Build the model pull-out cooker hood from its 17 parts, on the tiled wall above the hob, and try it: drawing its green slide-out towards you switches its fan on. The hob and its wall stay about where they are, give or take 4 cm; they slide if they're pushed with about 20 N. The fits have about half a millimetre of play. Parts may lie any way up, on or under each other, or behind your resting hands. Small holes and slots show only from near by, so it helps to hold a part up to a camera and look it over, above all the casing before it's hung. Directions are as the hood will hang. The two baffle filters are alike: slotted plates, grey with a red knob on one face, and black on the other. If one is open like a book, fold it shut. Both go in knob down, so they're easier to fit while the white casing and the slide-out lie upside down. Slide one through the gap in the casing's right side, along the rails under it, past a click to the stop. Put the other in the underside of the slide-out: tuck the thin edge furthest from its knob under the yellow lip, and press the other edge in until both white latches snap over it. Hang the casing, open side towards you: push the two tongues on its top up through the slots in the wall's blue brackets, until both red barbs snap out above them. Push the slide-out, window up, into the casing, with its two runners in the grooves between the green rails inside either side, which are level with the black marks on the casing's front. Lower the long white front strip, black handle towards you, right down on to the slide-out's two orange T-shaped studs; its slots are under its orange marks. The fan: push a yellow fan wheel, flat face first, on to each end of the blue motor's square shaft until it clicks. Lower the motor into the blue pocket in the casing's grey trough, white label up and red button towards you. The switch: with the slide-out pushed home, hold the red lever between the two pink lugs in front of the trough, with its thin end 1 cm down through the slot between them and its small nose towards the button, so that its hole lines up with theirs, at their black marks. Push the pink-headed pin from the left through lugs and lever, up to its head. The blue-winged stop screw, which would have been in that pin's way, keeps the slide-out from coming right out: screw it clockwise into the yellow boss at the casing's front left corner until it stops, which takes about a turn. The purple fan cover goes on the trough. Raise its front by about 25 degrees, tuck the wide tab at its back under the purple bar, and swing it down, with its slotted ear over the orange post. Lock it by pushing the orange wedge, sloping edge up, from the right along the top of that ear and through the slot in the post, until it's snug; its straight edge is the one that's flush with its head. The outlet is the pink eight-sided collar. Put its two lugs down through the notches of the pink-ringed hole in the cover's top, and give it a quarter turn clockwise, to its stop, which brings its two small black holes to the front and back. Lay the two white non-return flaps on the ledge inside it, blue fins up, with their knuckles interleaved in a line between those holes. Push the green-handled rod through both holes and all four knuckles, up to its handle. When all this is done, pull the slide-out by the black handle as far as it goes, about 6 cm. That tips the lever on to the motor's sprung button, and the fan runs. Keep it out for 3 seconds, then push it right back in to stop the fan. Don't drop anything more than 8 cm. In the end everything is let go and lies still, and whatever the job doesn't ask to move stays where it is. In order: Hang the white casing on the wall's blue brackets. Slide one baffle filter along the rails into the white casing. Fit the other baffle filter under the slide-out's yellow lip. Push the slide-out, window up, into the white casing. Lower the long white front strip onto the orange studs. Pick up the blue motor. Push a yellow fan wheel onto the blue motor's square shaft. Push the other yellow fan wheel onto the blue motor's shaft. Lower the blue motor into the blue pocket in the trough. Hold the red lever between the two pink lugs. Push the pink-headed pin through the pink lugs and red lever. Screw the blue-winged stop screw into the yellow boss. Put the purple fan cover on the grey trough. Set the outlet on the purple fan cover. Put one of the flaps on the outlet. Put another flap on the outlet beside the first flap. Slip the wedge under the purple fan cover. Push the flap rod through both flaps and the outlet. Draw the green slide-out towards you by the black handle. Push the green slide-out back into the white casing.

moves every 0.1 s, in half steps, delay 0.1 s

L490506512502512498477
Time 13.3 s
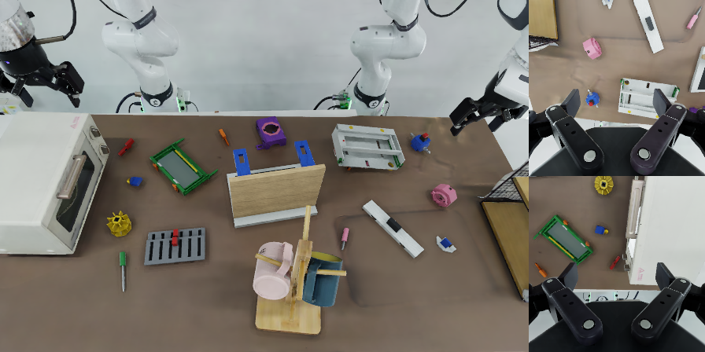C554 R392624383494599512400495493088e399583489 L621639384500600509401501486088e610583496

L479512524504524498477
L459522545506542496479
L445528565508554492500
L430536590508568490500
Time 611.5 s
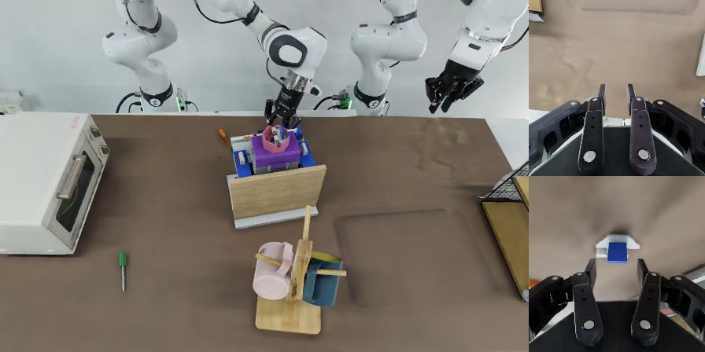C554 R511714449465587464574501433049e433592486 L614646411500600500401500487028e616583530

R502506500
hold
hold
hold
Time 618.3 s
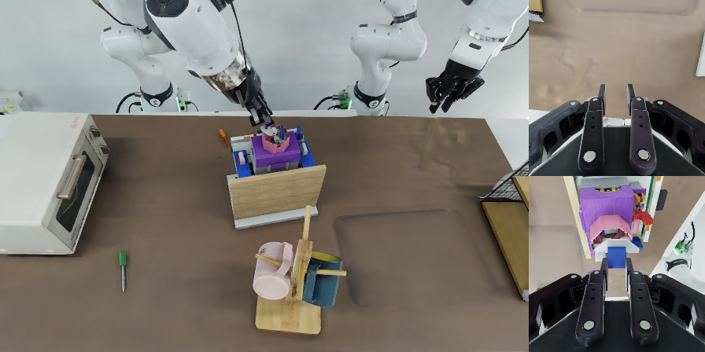C554 R505635388543587522480486597022e415590475 L614645410500600500401500487028e616583530

R516496502504502492490
R516496502504502492490
R512500502504502494490
R508502500
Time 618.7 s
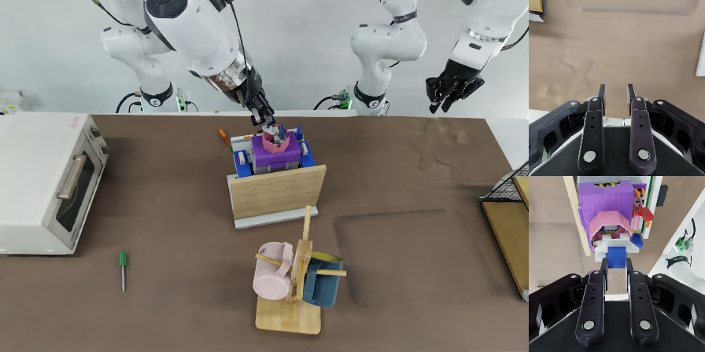C554 R506634388545586522480486597022e414590475 L614645410500600500401500487028e616583530

R504504500
hold
hold
hold
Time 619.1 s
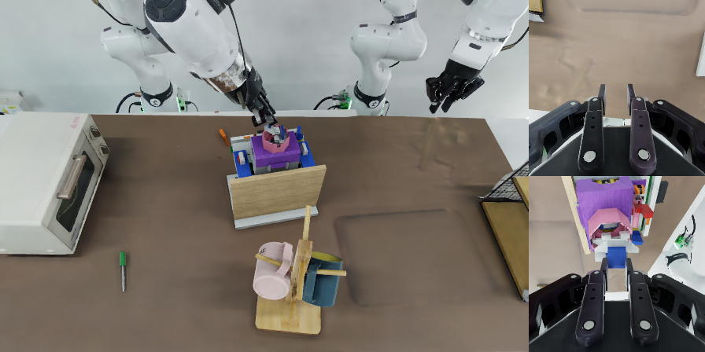C554 R507634388547585523481485597022e414590475 L614645410500600500401500487028e616583530

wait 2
R502510498
R504520498
R506528500
R506534502
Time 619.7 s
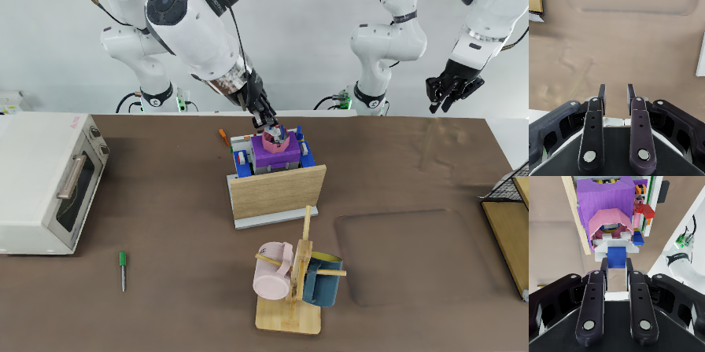C554 R507636388547585523481484597022e414590475 L614645410500600500401500487028e616583530

R504524502
R500514502
R498504502
hold
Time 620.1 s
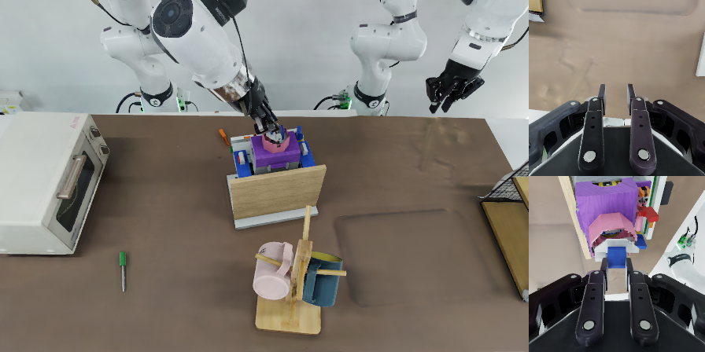C554 R508640388547585523482484597022e415590474 L614645410500600500401500487028e616583530

hold
hold
hold
hold
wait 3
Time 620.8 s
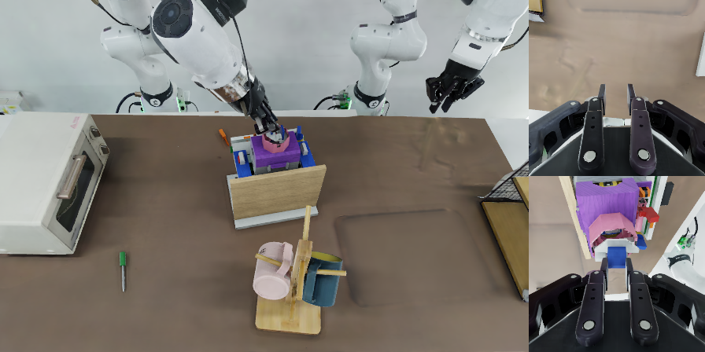C554 R508640388547585523481484597022e415590474 L614645410500600500401500487028e616583530

hold
hold
R498504502
R498508502
R498512502
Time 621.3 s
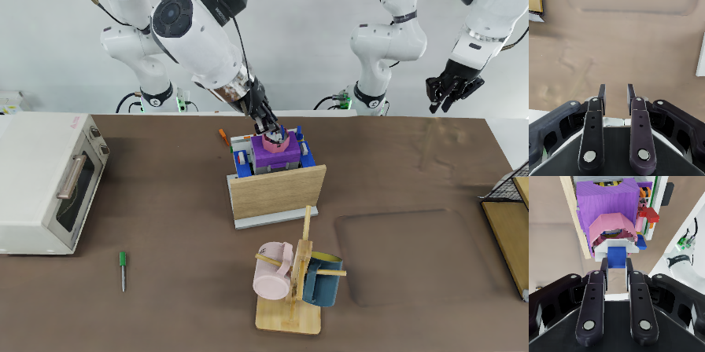C554 R508640388547585523480485597022e415590474 L614645410500600500401500487028e616583530

R498514502
R498514502
R498514502
R498512500
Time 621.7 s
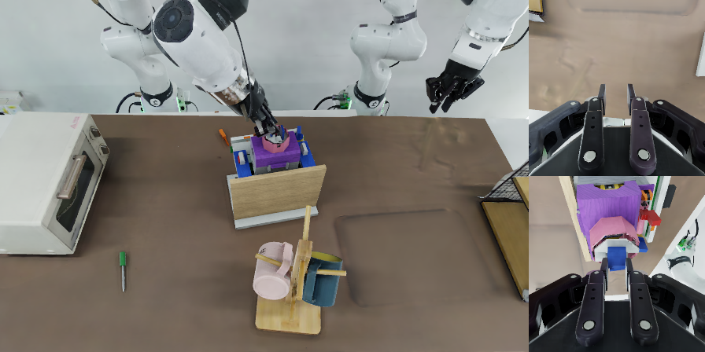C554 R508642388547585523480485597022e415590475 L614645410500600500401500487028e616583530

R498508496
R498506494
R498504492
R498506494498500500490
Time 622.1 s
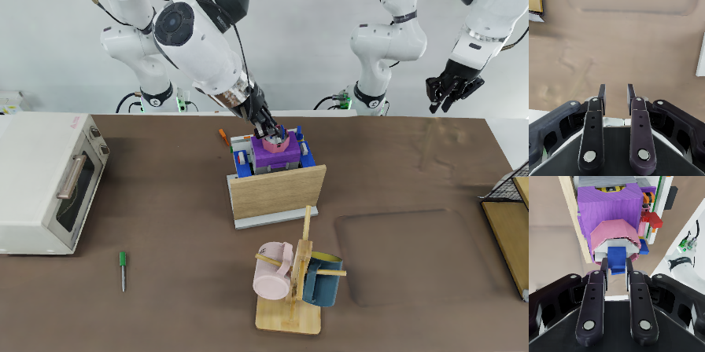C554 R508643387547585523480485597022e414590475 L614645410500600500401500487028e616583530

R498508496494500498490
R498510498492500498490
R498510500492500498490
R496512502490500498490
R496512504488500498490
